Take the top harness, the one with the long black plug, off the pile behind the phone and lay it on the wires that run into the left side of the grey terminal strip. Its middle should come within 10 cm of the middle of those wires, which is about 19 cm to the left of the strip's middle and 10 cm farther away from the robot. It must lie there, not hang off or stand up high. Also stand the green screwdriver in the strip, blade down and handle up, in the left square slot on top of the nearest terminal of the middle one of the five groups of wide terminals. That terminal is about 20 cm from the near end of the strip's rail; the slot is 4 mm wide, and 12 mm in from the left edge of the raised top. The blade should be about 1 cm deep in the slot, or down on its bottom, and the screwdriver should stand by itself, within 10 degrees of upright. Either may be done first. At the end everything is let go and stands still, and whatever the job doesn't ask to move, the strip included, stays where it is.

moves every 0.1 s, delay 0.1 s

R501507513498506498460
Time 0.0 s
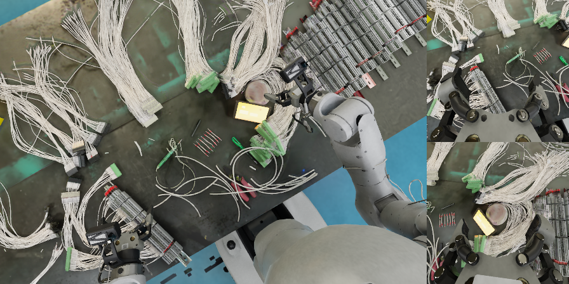C585 R550681314448561560577503563121e621672217 L437668217478557579597502526121e507660119

R503514527496512497460
R499513525496510498460
R499513526496510498460
R501516530495512497468
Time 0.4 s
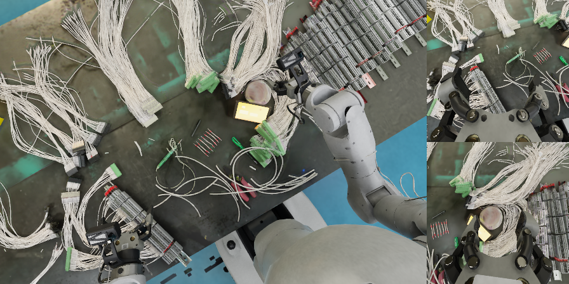C585 R552686323460565564586502552071e616672221 L437668217478557579597502526121e507660119

R500513525496510497482
R499512525496511497495
R500516529495513497500
R498513526496510498500
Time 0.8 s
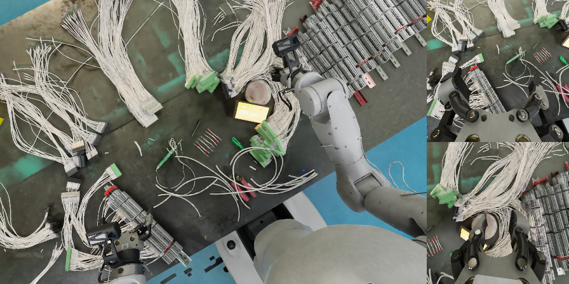C585 R553692335474571566593501536046e607671230 L437668217478557579597502526121e507660119

R499513526496510497500
R501515529495513497500
R499512525496510498500
R499512526496510497500
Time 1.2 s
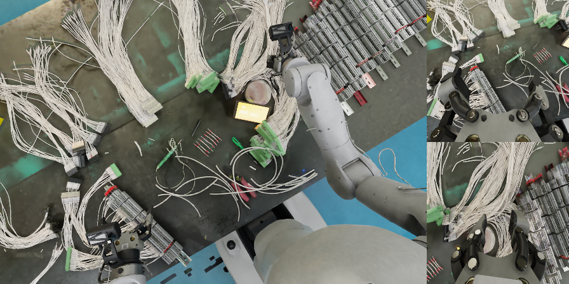C585 R554698346488576564598498520046e599668239 L437668217478557579597502526121e507660119

R501514528496512497500
R500511526496510498500
R499506514498505499500
R500504512499505499500
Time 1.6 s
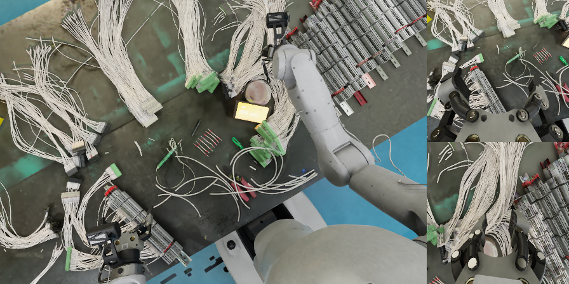C585 R554703356500579561600495506046e591661249 L437668217478557579597502526121e507660119

R501507512498506498500
R500506513498505498500
R499504511498504499500
R500504508498504499500
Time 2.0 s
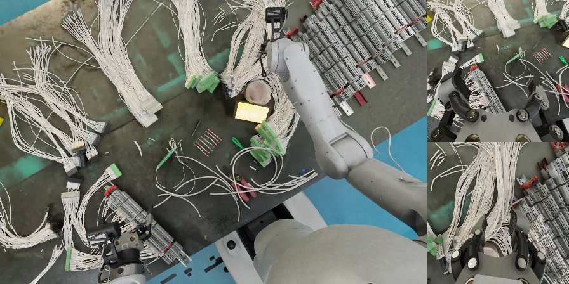C585 R554705360506580559600493499046e588658254 L437668217478557579597502526121e507660119

R500503507499503499500
R500503506499502500500
R500503506499503500500
R501503506499503499500
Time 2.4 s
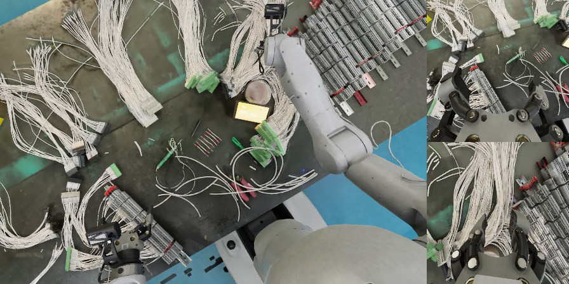C585 R555707363510581557600492494046e585654258 L437668217478557579597502526121e507660119

R499502505
R500501503
R500500501
hold
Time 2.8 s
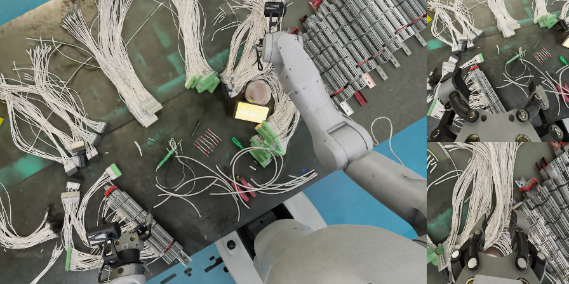C585 R555707364511582557599491494046e584652260 L437668217478557579597502526121e507660119

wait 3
R501514502
R501525505
R501528503
R500522503
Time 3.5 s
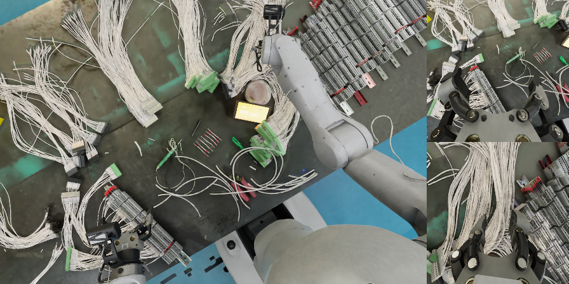C585 R555713366511581557599491493046e583650261 L437668217478557579597502526121e507660119

R500517503
R500514502
R500510502
R501506502
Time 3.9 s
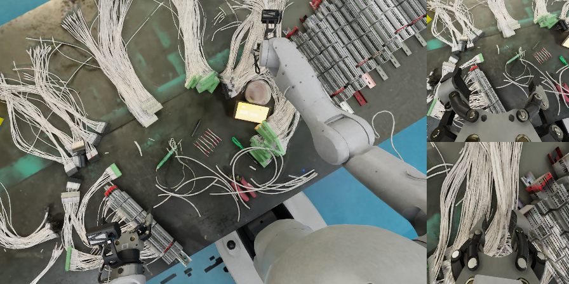C585 R555721367511582557599491493046e582646264 L437668217478557579597502526121e507660119

R501505503
R501506503
R501506502
R503506502
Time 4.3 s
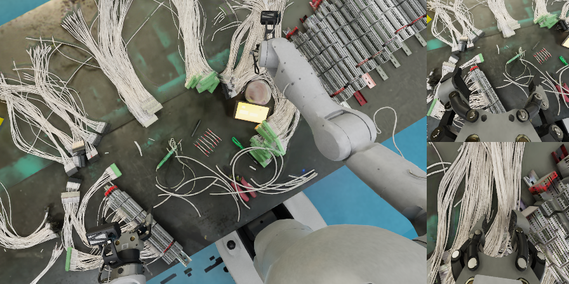C585 R554723368511582557599492494046e581643266 L437668217478557579597502526121e507660119

R504507503
R505505502
R505503500
R505502500
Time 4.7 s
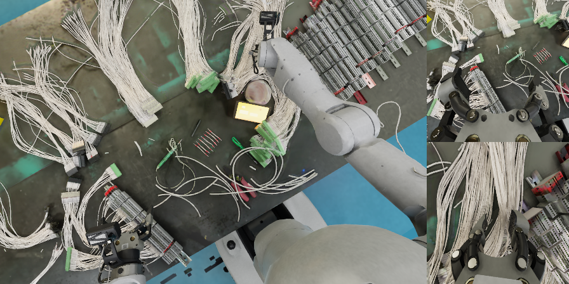C585 R554724368510582557600492494045e580639269 L437668217478557579597502526121e507660119

R505502500
R505502500
R505502500
R505502500
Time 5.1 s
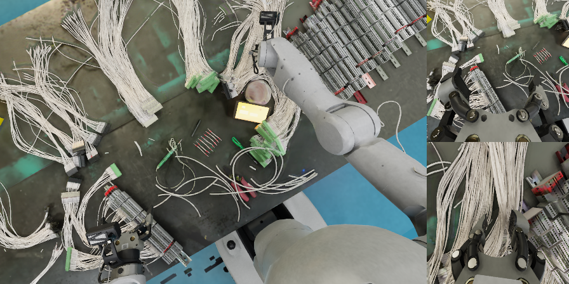C585 R554724368510582557600492494045e580639269 L437668217478557579597502526121e507660119

R505502500
R505502500
R505502500
R505502500
R505502500
R505502500
R505502500
R505502500500501500460
R505502500500501500460
R500501499500500500469
R496501498500500500479
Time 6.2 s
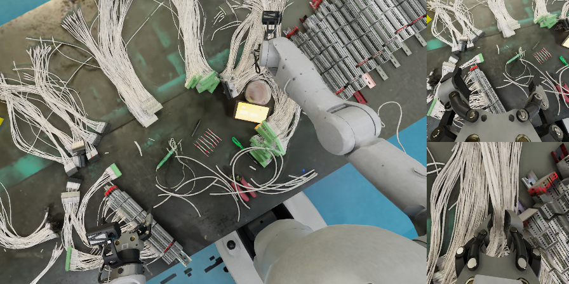C585 R556724369511581557599491493022e581639269 L437668217478557579597502526121e507660119

R496501498499500500479e498496502
R496500498499499501479
R496500499e500502498
R498501499e499498500
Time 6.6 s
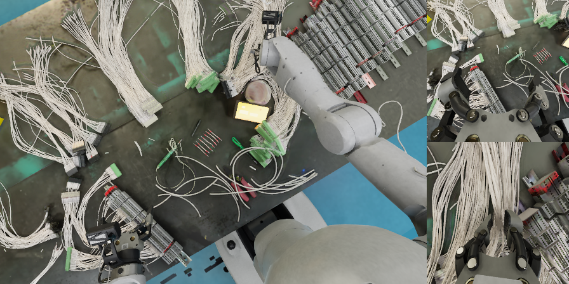C585 R556724369511582556599492493022e581639269 L437668217478557579597502526121e507660119

R498500499
R498501499e499495503
Re499495503
hold
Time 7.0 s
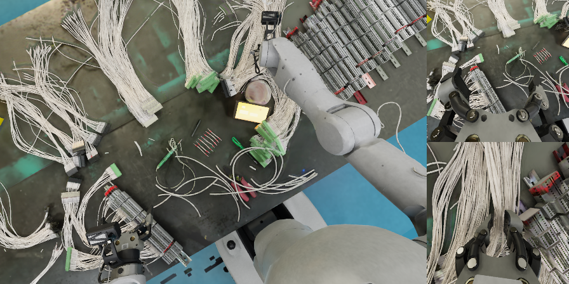C585 R556724369511582557599492493021e581640269 L437668217478557579597502526121e507660119

hold
hold
R500488499500498499490 L500500500500500500460
R499485498500497499490 L500500500500500500460
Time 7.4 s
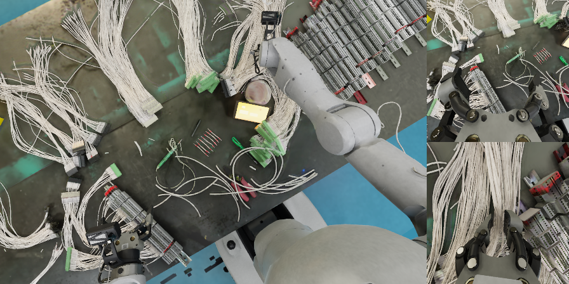C585 R555724367510583555599492494020e581642267 L437668217478557579597502526109e507660119

R499475500502495500481 L500500500500500500460
R501473500502494500482 L500500500500500500470
R498468498503491499482 L500500500500500500482
R495467492502487499490 L500500500500500500493
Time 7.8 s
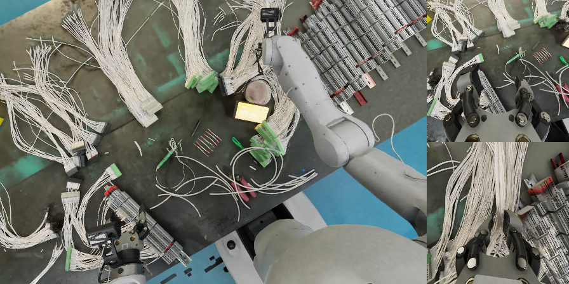C585 R554716366505583556600492503019e584650261 L437668217478557579597502526065e507660119

R497476496503491500490
R495484493503490499490
R488488486502484499490
R483486483502482499490
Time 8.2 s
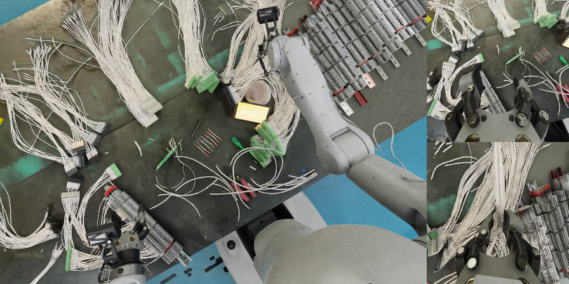C585 R548707360493582556597492525019e589657255 L437668217478557579597502526061e507660119

R485486484502483499490
R484485484502482499490
R484485484502482499490
R484486484502483500490
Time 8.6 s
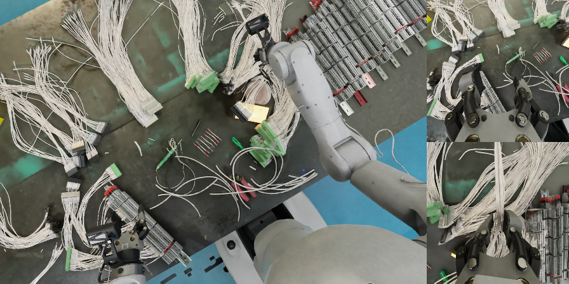C585 R541703352480582553588491547019e592661251 L437668217478557579597502526061e507660119

R484486483502483500490
R484486483502483499490
R483486484502482499490
R483486484502482500490 L508498513500508501500
